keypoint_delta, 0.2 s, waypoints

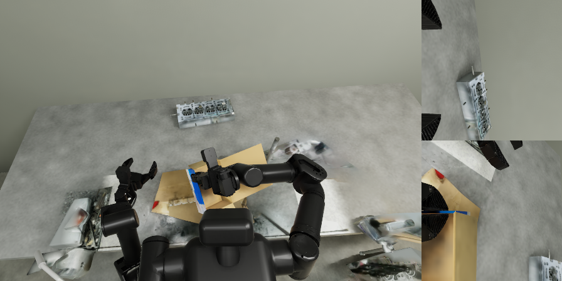R -99 963 453, -53 72 44, 81 28 51, 3. L -346 991 556, 16 27 95, 99 0 -17, 105. Camera 1244, -2 83 55, 100 3 0

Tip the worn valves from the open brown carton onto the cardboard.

R560506494515503513509501505
